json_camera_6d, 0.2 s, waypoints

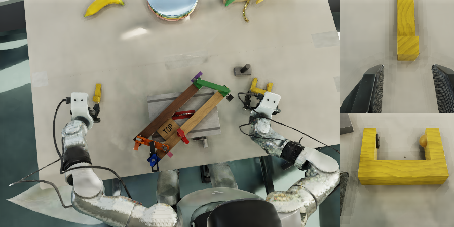R 325 -65 828, 27 -74 61, 95 31 -6, 80. L -267 -29 793, 2 -52 86, 100 2 -1, 33. Camera 833, 0 -16 -99
{"right": {"position": [0.325, -0.065, 0.828], "rotation": [0.146, -0.597, -0.788, 0.950, 0.306, -0.056], "gripper": 0.080}, "left": {"position": [-0.267, -0.029, 0.793], "rotation": [0.015, -0.856, -0.517, 1.000, 0.024, -0.010], "gripper": 0.033}}

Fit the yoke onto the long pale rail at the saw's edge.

{"right": {"position": [0.328, -0.069, 0.836], "rotation": [0.156, -0.603, -0.782, 0.948, 0.314, -0.052], "gripper": 0.081}, "left": {"position": [-0.267, -0.029, 0.794], "rotation": [0.026, -0.856, -0.516, 0.999, 0.034, -0.006], "gripper": 0.034}}
